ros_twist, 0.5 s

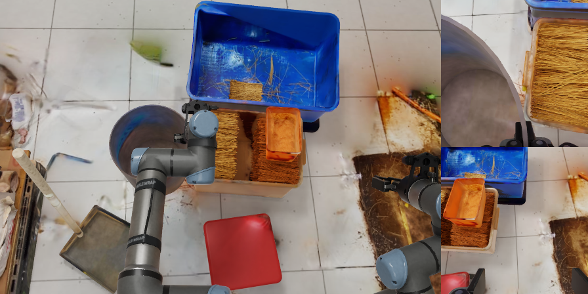R 373 -372 690, 52 1 -86, -2 -100 -2, 88. L 568 188 506, 26 11 -96, 6 -99 -10, 7. Camera -3 185 1791, 39 -7 -92, -2 -100 6

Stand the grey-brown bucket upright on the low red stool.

right_twist: {linear: {x: 0.000, y: 0.000, z: 0.000}, angular: {x: 0.00, y: 0.00, z: 0.00}}
right_gripper: {position: 0.088}
left_twist: {linear: {x: -0.184, y: -0.179, z: 0.001}, angular: {x: 0.00, y: 0.01, z: -0.13}}
left_gripper: {position: 0.000}
